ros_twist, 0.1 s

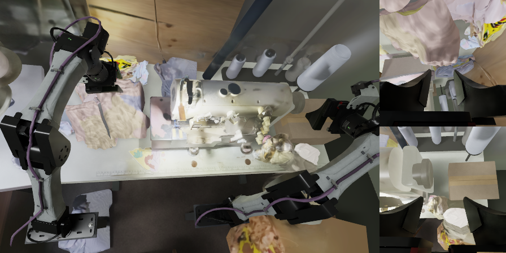R 272 -557 309, 83 -1 -55, -2 -100 -1, 87. L 455 102 173, 21 -14 -97, 98 5 21, 48. Camera 3 -3 852, 38 -19 -90, -8 -98 17

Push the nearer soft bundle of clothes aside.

right_twist: {linear: {x: 0.000, y: 0.000, z: 0.000}, angular: {x: 0.00, y: 0.00, z: 0.00}}
right_gripper: {position: 0.087}
left_twist: {linear: {x: 0.011, y: -0.002, z: -0.026}, angular: {x: -0.02, y: 0.06, z: -0.02}}
left_gripper: {position: 0.048}
